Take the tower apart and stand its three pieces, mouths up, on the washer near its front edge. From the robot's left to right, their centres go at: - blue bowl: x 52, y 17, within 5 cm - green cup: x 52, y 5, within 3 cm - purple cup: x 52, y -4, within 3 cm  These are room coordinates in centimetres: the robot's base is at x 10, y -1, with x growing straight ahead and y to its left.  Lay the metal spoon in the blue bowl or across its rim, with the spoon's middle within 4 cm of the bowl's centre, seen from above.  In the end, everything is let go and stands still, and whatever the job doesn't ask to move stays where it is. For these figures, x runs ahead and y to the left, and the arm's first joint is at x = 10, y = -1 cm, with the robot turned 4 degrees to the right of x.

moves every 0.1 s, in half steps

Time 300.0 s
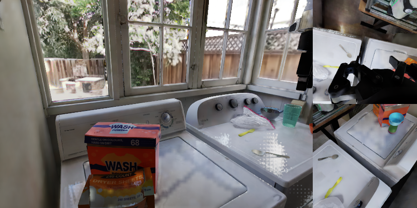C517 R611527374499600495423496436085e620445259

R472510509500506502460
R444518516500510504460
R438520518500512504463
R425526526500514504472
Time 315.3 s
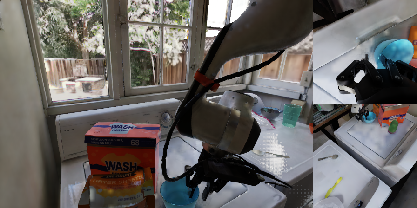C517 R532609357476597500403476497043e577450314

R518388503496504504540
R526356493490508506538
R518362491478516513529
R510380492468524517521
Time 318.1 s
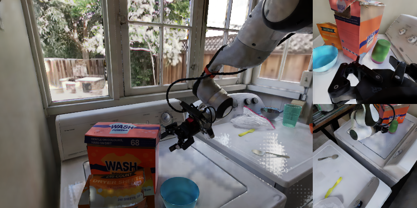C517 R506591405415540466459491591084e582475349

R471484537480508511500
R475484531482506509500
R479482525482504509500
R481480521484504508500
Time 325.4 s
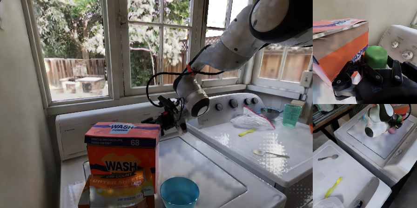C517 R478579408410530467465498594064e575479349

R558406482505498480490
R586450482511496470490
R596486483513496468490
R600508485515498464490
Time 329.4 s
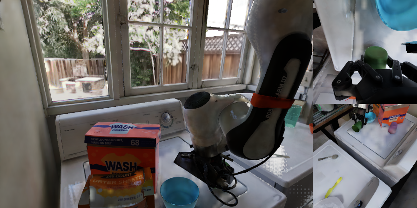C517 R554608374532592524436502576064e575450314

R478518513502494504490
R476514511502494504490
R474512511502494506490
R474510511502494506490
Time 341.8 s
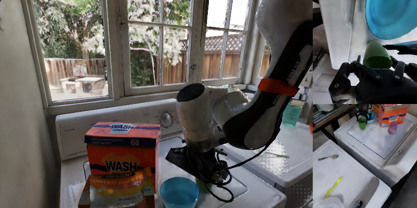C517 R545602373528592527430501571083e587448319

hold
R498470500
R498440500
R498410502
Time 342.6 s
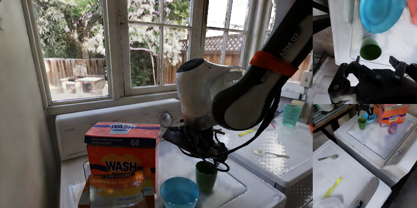C517 R541587374523595521433500574085e589443306

R465448527481504537500
R457470533477504543500
R451482539475506545500
R443484546475506545500
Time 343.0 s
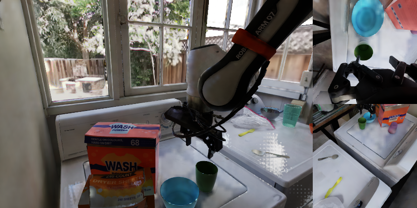C517 R536582377505600509437496578085e591442303

R435488546475506547500
R429490548473506549500
R427492548473506549500
R427494550473506549500
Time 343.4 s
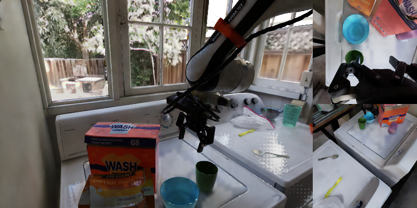C517 R528580383482598497444492582085e591444309

R427496548471504549500
R425496546469504549500
R421498548469504551500
R419500550469504551500
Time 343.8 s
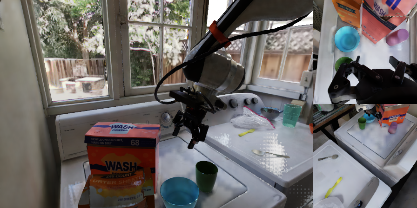C517 R521581390461591485450492586085e593448320

R419504552469504553500
R422510558472506555500
R422514562472506555500
R424518566472508557500
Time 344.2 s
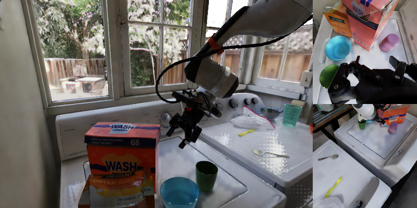C517 R514585396441577476456495590085e596457334

R424522570472508557500
R426520570474508555500
R432514566475508551500
R438506560481506547500
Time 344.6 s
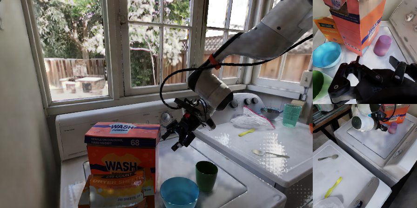C517 R508592404426560469461499592085e601470349

R449492547487504536500
R453484541491504532500
R457478537493504528500
R461474533493504526500
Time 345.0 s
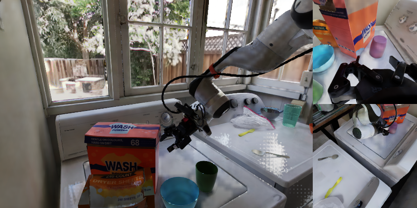C517 R505595408420550468463501593085e603480356

R465476531495502526500
R469476529495502526500
R471476529495504524500
R471476531495504524500
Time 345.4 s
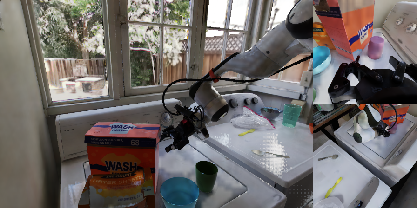C517 R503597410416544467464502593085e603485358

R473474527497504522500
R475470523499502520500
R479468519500502516500
R480464517500502514500
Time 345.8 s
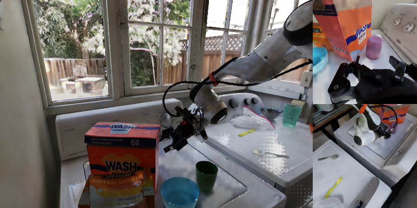C517 R502598412415541467465503594085e604488360

R482462515502500514500
R484462512502500514500
R488470510502500510500
R494482506500502506500
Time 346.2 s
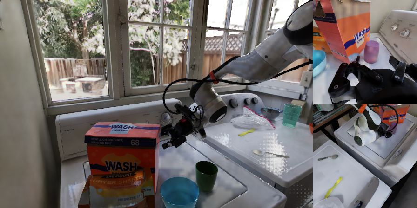C517 R500594413413537468465500594085e605489360

R498494502
hold
R500502496
hold
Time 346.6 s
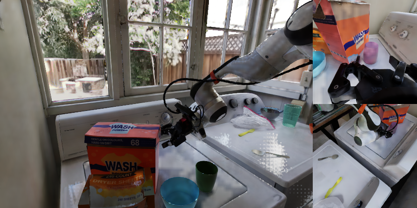C517 R500593414412536468466500594085e605489360

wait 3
R480510491
R460518483
R439528476
R429536474
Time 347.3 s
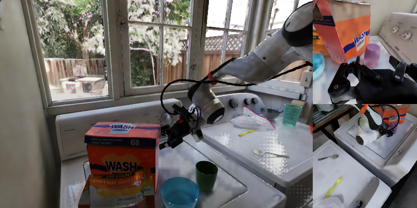C517 R495594411412534467465501594085e603490361

R429540480
R450532491
R460528499
R466522505
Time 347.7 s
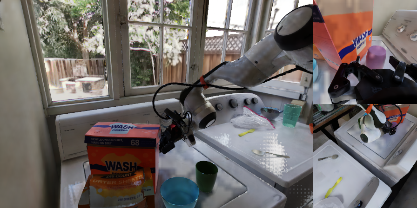C517 R487598406412534466464501593085e599493361

R468522507
R470522505
R472520505
R474520505
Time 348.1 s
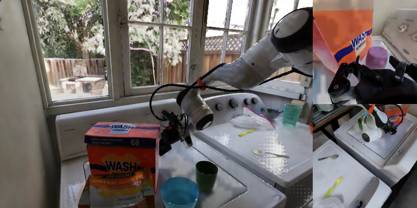C517 R483599405412534466464501593085e597494362

R474518507
R476518507
R476518507
R482516509
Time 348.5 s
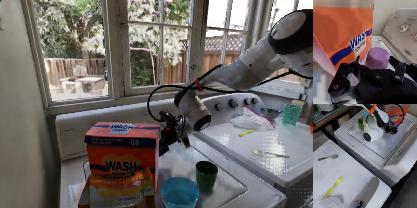C517 R481600405412534466464501593085e596495362

R486516508
R490514510
R492512510
R492512512
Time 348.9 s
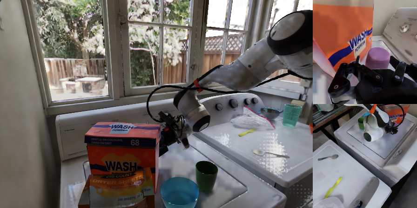C517 R480600405412534466465501594085e595496362

R492512510
R494510508
R496506504
R498504502
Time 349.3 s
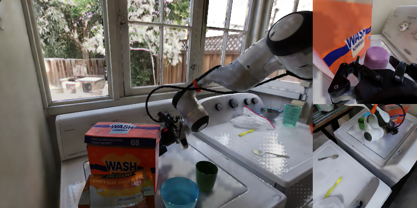C517 R479602406412536468466500594085e594496362

hold
hold
hold
hold
R502500500500498500460
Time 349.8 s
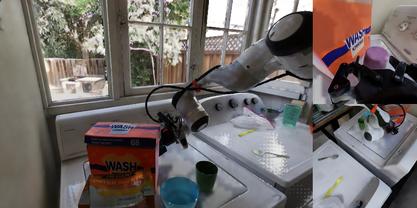C517 R479602406412536468466500594083e594496362

R502500500500498500460
R502500500500498500460
R502500498500498500460
R502500498500498500460
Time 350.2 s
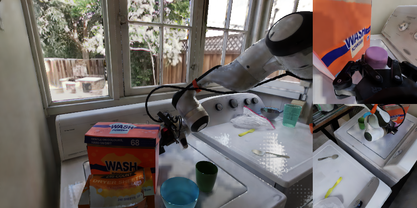C517 R479602406412536468466500594060e594496362

R502500498500498500460
R502500498500498500460
R502500498500498500460
hold
hold
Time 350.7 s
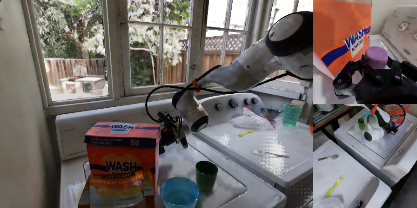C517 R479602406412536468466500594060e594496362

hold
hold
R504474498506498490490
R506448498511496480490
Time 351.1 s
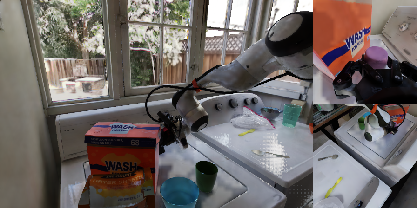C517 R479601406413536468465499594060e594495362

R528440497519494467490
R552438497523494455490
R582458490527494447490
R604476487526496443490
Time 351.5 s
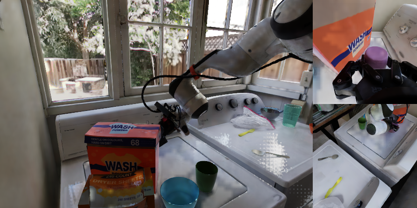C517 R484594408421553468459494591060e591484357

R588490484519500455490
R594498481519500457490
R600506483521500455490
R580506484517502464490
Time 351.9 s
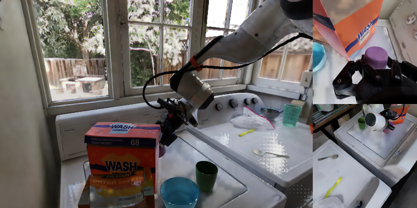C517 R496594408434570472455493589060e589473350

R584502486519502461490
R592498485523500459490
R576498486517502466490
R584494486519502463490
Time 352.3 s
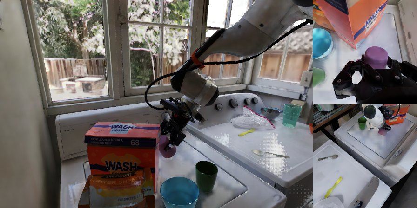C517 R506596408447581477451492587060e587467344

R592496485523500459490
R576496486519502467490
R580494484521502465490
R588494486525500461490
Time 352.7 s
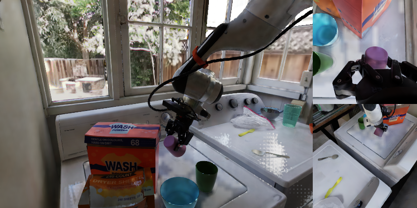C517 R517596408461591484447493584060e586462339

R574494486521502469490
R578494484521500467490
R586494486525500465490
R570494488521502471490
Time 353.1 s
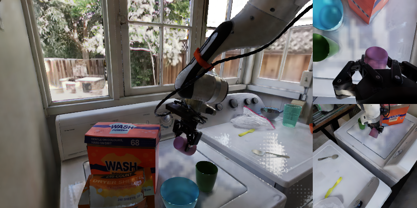C517 R528597409478597492443494582060e584458334

R570494484523500469490
R574494484525498467490
R572502486529498461490
R564506484531496461490
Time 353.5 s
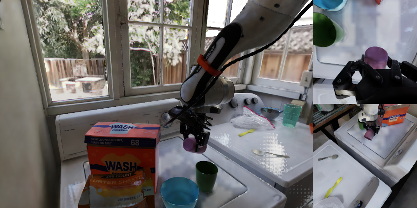C517 R539598409498600503439497580060e581456329

R546512485531496461490
R534516483531496461490
R526520485531494463490
R522526487529494463490
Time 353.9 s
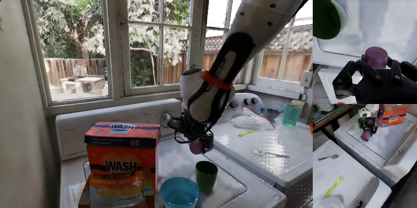C517 R546600409521596518436500577060e574456325

R516538490523496471490
R510546492517498479490
R508546492512498486490
R504538496510498492490
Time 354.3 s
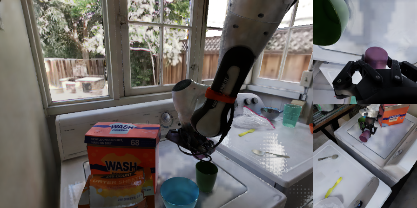C517 R549604408533590527434502575060e566459323

R498532500506500498490
R494530500
R490530498
R488532498
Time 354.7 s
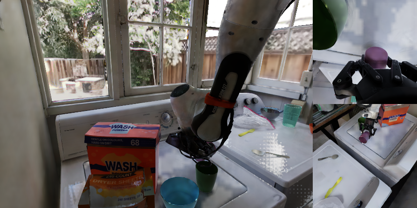C517 R550607409536589528434503575060e564461323

R488534496502498506490
R486528494502498506490
R488522494502500506490
R488518494502500506490
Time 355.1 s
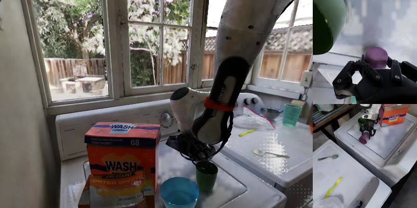C517 R550609409536589528434503575060e562462324

R486514494502500506490
R486514494502500506490
R486514494502500506490
R490512492
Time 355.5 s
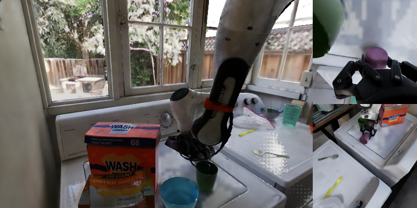C517 R549610409535589529434501575060e562463324

R494510492
R498506494
R500502494
R502498496
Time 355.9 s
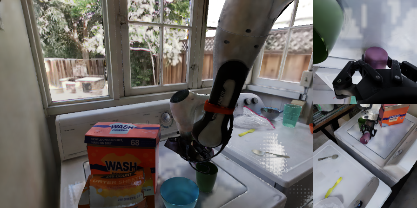C517 R548611408534590529434500575060e561464325

R502498496
R502498496
R502498496
R502496496
R502496496
R502496496
R502496496
R502496496
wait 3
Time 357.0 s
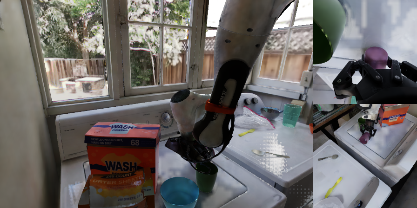C517 R549611408534590529434501575060e562463324

hold
hold
hold
hold
hold
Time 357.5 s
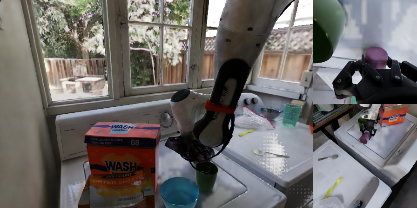C517 R549610408533590529434500575060e562463324

R500502502500498500524
R500502502500498500524
R498502502500500500524
R498504500500500500518
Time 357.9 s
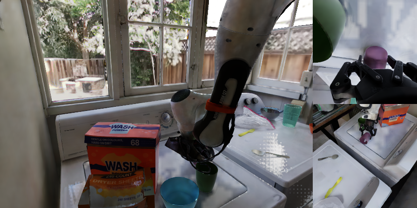C517 R549610408533590529434500575079e562463325

R500502502490500510510
R500502502483500521500
R502500502473500531500
R506496504467498537500
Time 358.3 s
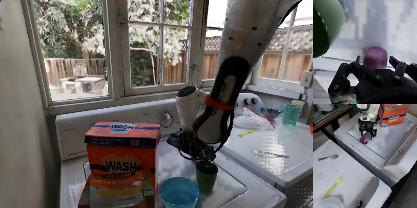C517 R549612408525594521435500576085e568462329

R504492502463498541500
R502492498463498543500
R498492496463496543500
R496496494461496541500
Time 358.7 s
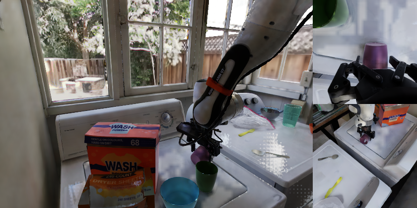C517 R551610410504600505435499576085e582460335

R494498492459496541500
R488500494459496541500
R484502496459496543500
R480508499459496545500
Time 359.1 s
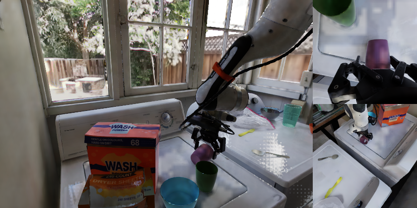C517 R553608409485598487435500576085e594461340

R478512503457496547500
R476514505457498549500
R472514507457498549500
R470512509457498551500
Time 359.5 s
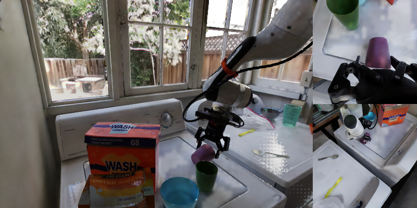C517 R554607408467589469434501575085e603467346

R468510509457500551500
R468508511457500553500
R470506513459500553500
R470504515459500553500
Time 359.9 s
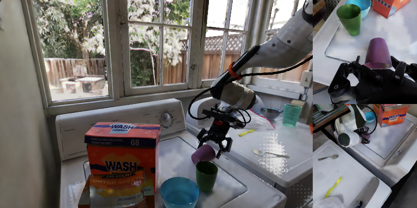C517 R555607408450573453434502575085e611477353

R470504517460502555500
R473502519460502555500
R473504519469502543500
R472506517481502531500
